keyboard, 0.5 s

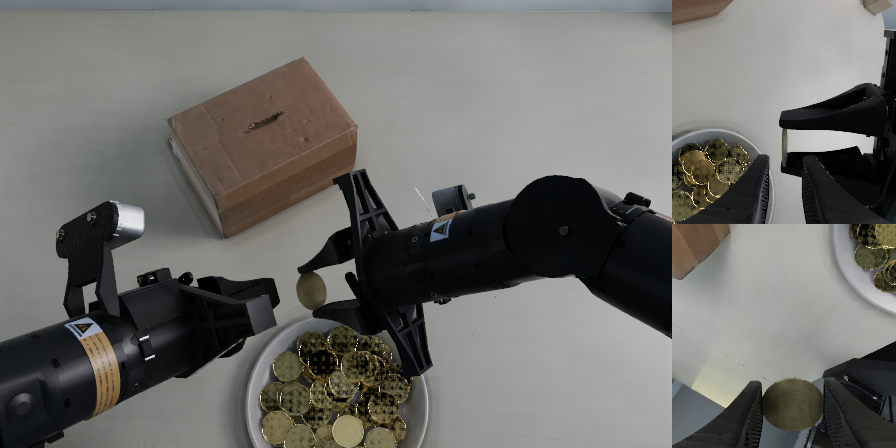R -11 464 182, -69 71 11, 32 44 -84, 32. L -65 419 157, 59 61 53, 76 -64 -11, 17. Camera 663, 0 88 47, 100 0 0

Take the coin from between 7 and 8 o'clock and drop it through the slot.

R> w1 x2
